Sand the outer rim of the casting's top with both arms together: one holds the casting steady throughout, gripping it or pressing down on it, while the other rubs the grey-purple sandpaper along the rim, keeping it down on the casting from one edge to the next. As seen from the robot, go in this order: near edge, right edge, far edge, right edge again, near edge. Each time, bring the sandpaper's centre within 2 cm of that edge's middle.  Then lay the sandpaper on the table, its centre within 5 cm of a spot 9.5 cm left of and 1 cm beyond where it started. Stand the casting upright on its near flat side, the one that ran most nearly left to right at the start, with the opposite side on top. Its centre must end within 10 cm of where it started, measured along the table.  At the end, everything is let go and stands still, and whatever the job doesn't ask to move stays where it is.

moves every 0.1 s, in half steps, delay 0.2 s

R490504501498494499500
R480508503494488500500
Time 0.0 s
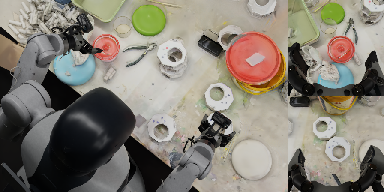C579 R573916302548559565580499441121e494910207 L453911388571559539548500412121e372898297

R456520505485474500500
R439526505481464497500
R429530506476458496500
R423534505474456496500
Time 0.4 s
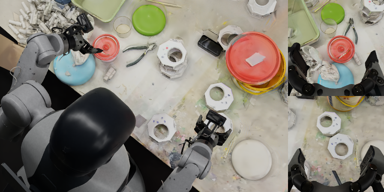C579 R567919303540563566587495452121e496909205 L453911388571559539548500412121e372898297

R423534507476454496500
R423532507476454496500
R423532507474454496500e556484486
R421532508476454496500e564482492
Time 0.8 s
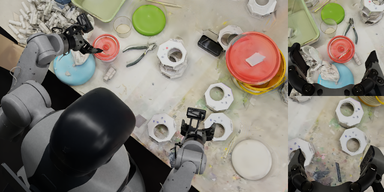C579 R551926304521574564598487483121e502907200 L453911388571559539548500412121e372898297

R423534505476454494492
R419538506474454494492
R416536509474454496487e558486526
R414534512477454498492e564484533
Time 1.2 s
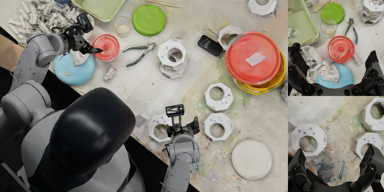C579 R534933305503585553597485518117e512905200 L453911388571559539548500412121e372898297

R417538507476452494485
R414538510476452494489
R408536513477454498483e586464569
R420536508476456494489e587454581
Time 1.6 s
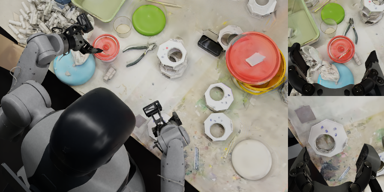C579 R516941306490593536586489551100e521903208 L453911388571559539548500412121e372898297

R440530507482464492487
R449524509486468493493
R461514508489478499494e528474555
R477508506493486498500e527474541
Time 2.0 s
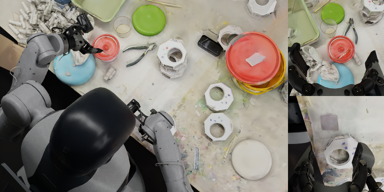C579 R500948307484597518568497573083e534897221 L453911388571559539548500412121e372898297

R495502505499494496500
hold
hold
hold
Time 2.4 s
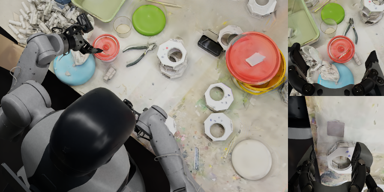C579 R496950308484598513562500579079e537894228 L453911388571559539548500412121e372898297

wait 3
R494526510500500500493
R488548518500498500493
R486548512498498500495e504492524
R487540507499500502494e512486524
R498534509498498499495
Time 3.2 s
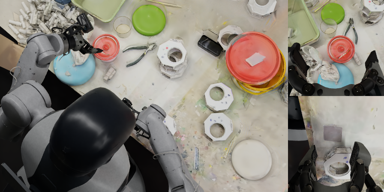C579 R495955310484598514561499579073e536894230 L453911388571559539548500412121e372898297

R498532507
R494524508
R497516503e509488512
R497514495e515484509
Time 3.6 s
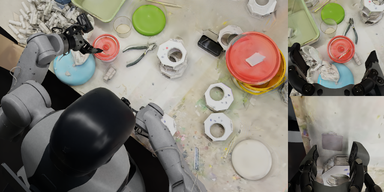C579 R493962312484598513561499580068e537893233 L453911388571559539548500412121e372898297

R502512493
R504514493
R502512491
R501512487
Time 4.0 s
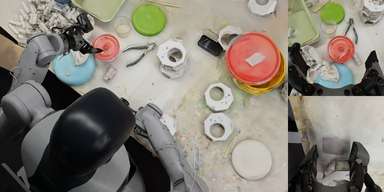C579 R492964312484598513560499580068e538891235 L453911388571559539548500412121e372898297

R500514484e514490497
R499510488e515486500
R504504493
R504504493
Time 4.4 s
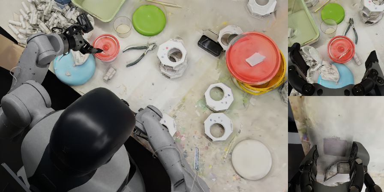C579 R492966311484598513561499580068e539891234 L453911388571559539548500412121e372898297

R504506493
R504506493
R504504493
R503504495
R503504495
R503504495
R503504495
R503504497
R503504497
R503504497
R503504497
R503504497
R503504497
R503504497
R504498499
R504492501
R502494501500500500494
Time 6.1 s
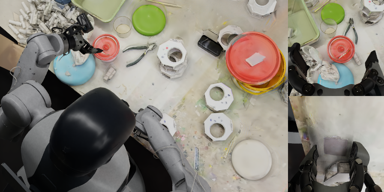C579 R492966311484598513560500580068e540890235 L453911388571559539548500412121e372898297

R499496504502500501494
R499496504502500501489e508490506
R499496504502500500489e508490506
R499496504500500500492
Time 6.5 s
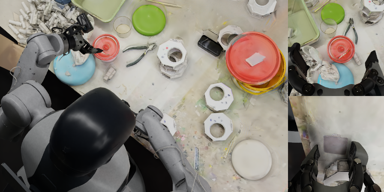C579 R493966310484598512561500580061e540889235 L453911388571559539548500412121e372898297

R499498504
R499498502
R496498501
hold
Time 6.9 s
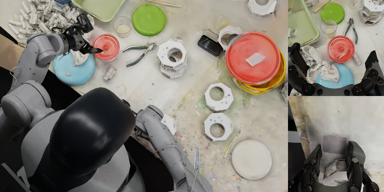C579 R493965310484598512561500580052e541888235 L453911388571559539548500412121e372898297

hold
hold
hold
hold
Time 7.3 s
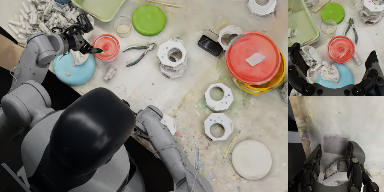C579 R493965310484598512561500580052e541888235 L453911388571559539548500412121e372898297

R500500502500500500494
R500500500500500500494
R500500500500500500489
R500500500500500500489
R500500500500500500489
R500500500500500500494
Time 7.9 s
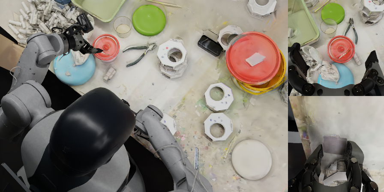C579 R493965311484598513561500580047e541888235 L453911388571559539548500412121e372898297

R500500500500500500494
R502482500500500500494 L509504487492500502489
R503464497500500500504 L520508474486500502489
R511440495502506500500 L545512443472502503462
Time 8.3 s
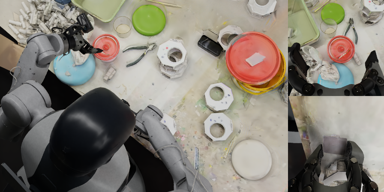C579 R492965310484598512561500580047e541888235 L453911387570560539549499413119e373898298

R516424490502512500500 L562520418458502506468
R529440476502530500500e533468469 L578520402454504507460
R539464465502544500500e534470454 L581522397452504506463e507506554
R546488453500550498500 L583530396452502506460e502502555
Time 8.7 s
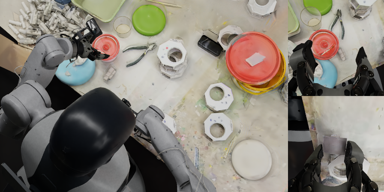C579 R494953308484598514567500575047e544885232 L461916375567570524550481415079e376900301

R543498452500552498500 L575544396453504510465
R541504450498552500500 L577550396456504507466
R537504451498550500500 L578552400460504504478e532510521
R533504461500542500500e511482456 L576562400462502505487e522506521
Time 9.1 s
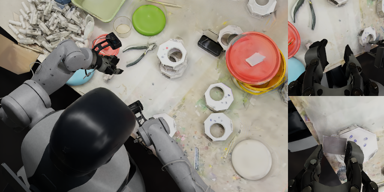C579 R502950301491598519589499546047e549882222 L476923355563577498552456427027e380902309

R527504466500536500500e512480466 L568570404467504506500
R523502476498524499500 L567570405467502506500
R513500484500514500500 L568570409468500506500e541510500
R504500493 L559558423474502504500e532506511
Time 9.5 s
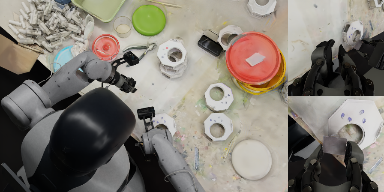C579 R508951294497598521598499519047e550880214 L491936335560576477553440440008e386904310

R501500496 L544552437478504503500
Re510486508 L531532459486500502500
Re511484510 L522520472490500501500
R506500499 L512508489e502500514
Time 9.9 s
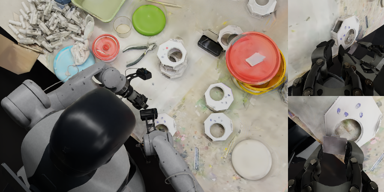C579 R509951292497598521599500514047e550879212 L501947321558573464554432451007e393906310

L505502497e496498517
hold
hold
hold
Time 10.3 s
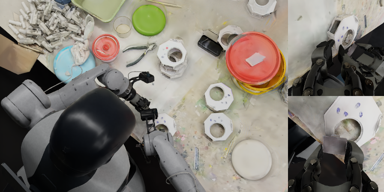C579 R509951292498598521599499514047e551877213 L503948318558572461554431453007e394906311

hold
hold
hold
hold
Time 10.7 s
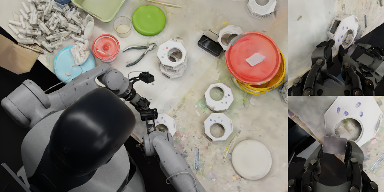C579 R509951292497598521599500514047e551877213 L503948318558572461554431453007e395906311

R500504500 L517514487
R500508500500498498500 L531524476500498502500
R500510500 L531522469
R500510500 L525518477
R500510500500498498500 L519520485
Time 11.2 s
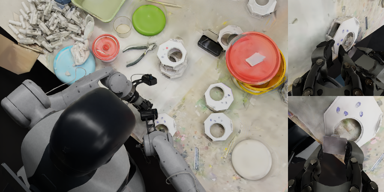C579 R510952292498598521599499515047e551877213 L507951316558572462555431453007e397906310

R500510500e505494511 L515518488
R498512500500498498500e505494511 L508516492
R502510501 L505514495
R500510502 L501512498
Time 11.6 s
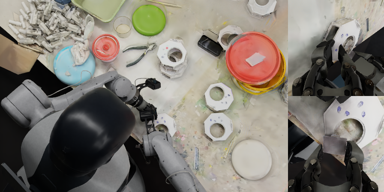C579 R509953292499598520599498516047e552877214 L510955313558572462556431453007e400906309

R500508502 L503510497
R498508500 L501512498
R498510499 L500516498
R498508499 L495518497
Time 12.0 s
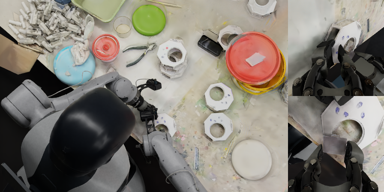C579 R510955292500598521599497516047e552877214 L511957313558572462555431453006e400907308

R498506500 L493516498
R498506500e504494509 L493516498
R498506500e504494509 L493516498
L491516498
